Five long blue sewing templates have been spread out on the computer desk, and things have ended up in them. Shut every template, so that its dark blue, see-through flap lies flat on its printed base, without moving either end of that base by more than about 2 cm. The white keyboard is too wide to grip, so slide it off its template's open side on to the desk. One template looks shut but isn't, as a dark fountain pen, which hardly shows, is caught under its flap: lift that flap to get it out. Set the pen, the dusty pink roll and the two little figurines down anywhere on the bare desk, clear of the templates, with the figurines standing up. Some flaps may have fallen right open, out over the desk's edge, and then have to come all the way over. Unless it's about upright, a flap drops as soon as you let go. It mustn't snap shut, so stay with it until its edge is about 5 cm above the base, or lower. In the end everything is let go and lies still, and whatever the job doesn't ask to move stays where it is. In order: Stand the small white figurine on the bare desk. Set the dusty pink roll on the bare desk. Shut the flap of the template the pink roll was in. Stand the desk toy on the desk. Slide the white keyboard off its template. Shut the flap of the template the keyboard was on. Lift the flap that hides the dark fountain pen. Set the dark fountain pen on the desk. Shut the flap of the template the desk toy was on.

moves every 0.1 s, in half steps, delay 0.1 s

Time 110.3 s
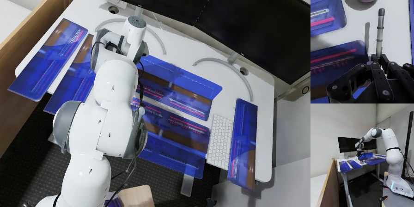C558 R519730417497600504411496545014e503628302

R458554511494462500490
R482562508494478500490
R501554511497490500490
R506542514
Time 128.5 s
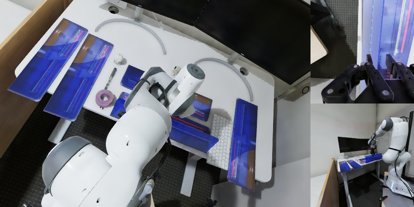C558 R570722358495599489527512595035e507616272

R525546541465502506517
R522542541475500504508
R516540539482500502512
R512536535486498501500
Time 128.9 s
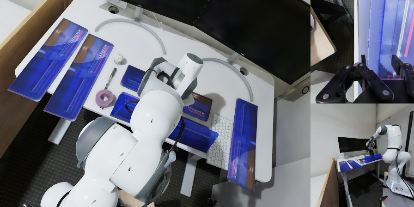C558 R572730363490596474527528592053e518622285

R510534531487498499506
R508532526489498501500
R511524529490500499500
R513516533493500499500
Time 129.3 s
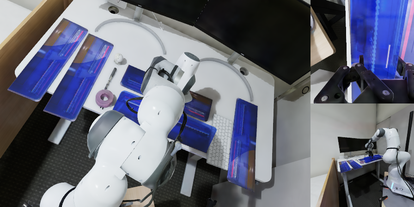C558 R572737366489594469526533591059e523627292

R515498537
R513480539
R513468536
R513464530
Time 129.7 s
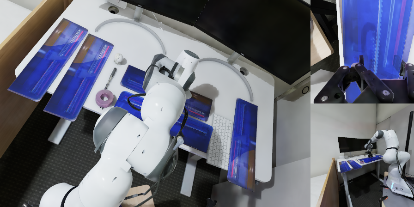C558 R573737371488594468527534590059e525630295

R511470521
R509480511
R507488507
R506492503
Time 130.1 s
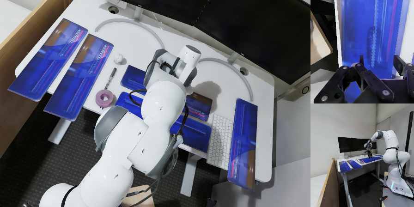C558 R574734374489594468527534590059e526631297

R506492503
R506490503
R504490501
R503494503
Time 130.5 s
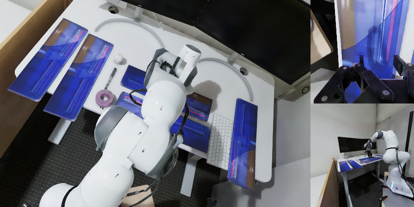C558 R575734374490594467527534590059e526631297

hold
hold
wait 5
R501468490500500500505
R505436480501500499505
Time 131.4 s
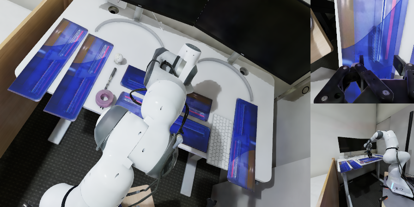C558 R575733374490594467527535590061e525631296

R546414461510500498509
R586402440518500495506
R623408423524498495509
R641422412529498494505
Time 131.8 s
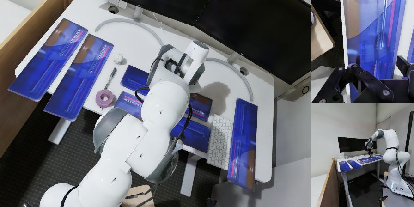C558 R585721369493595471529530591072e525628292

R646436416532496494509
R642448423535496494505
R632454431535496494508
R627456437535494494500
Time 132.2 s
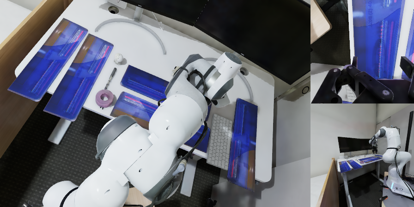C558 R609711356496599483531517593081e527625284

R605462452529494494507
R587466463527494494500
R563474481521494495500
R546480491518494495500
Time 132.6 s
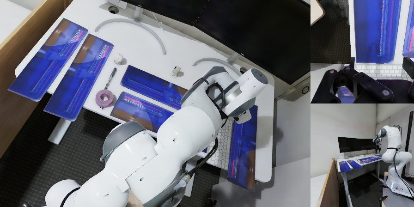C558 R622707348498600493531508595088e529624281

R530486500514494496500
R517492505511496497500
R512496505510496498500
R510498507510496498500
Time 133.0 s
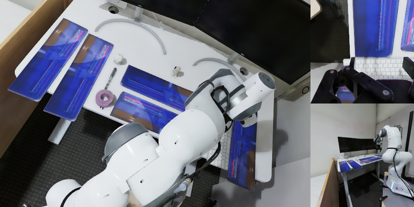C558 R626705347499600496531504595088e530624280

R510498507510496498500
R510498507510496498500
R509500502507496498500
R504502498
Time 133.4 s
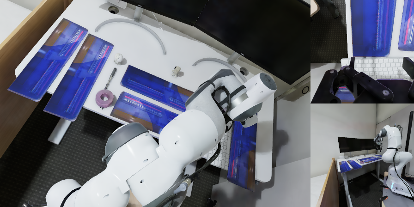C558 R627704348499600499530501595088e530624280

hold
R496504499
R494502497
R494500497
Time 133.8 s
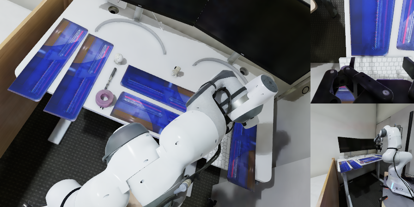C558 R627705348500600500529500596088e530624279

R494498497
R496496499
R496496499
R497496500
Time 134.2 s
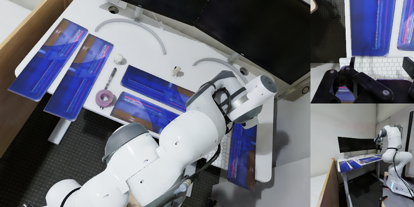C558 R627705348500600500529500596088e529624279

hold
hold
hold
hold
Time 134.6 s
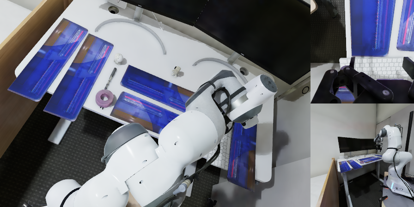C558 R627704348500600500529500596088e529624279

hold
hold
hold
hold
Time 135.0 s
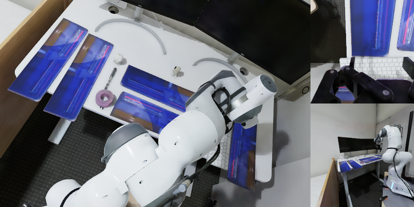C558 R627704348500600500529500596088e529624279

hold
hold
hold
hold
